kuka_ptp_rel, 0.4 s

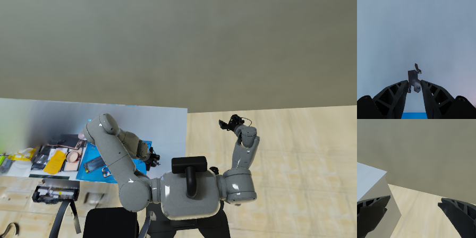R joints -91 -83 117 -118 -25 52 61, 463 -299 182, 78 23 -58, 26 -96 -3, 79. L joints 152 62 -93 -120 -58 -1 -3, 243 178 37, -5 -30 -95, -99 16 0, 18. Camera -128 49 1276, 49 -3 -87, -6 -100 0

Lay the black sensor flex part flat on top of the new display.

L: PTP_REL {A1 -1.78, A2 -0.10, A3 0.46, A4 -0.93, A5 -0.14, A6 -0.04, A7 -0.67}
L: GRIP(10.6)
